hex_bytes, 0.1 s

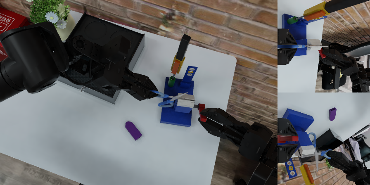R 194 661 194, -75 34 57, 8 -81 58, 19. L 36 614 250, 76 64 -12, -15 0 -99, 7. Camera 771, 0 93 38, 100 0 0

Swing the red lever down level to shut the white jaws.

7FD84980980480A9AFD6A800800800800800800FFF
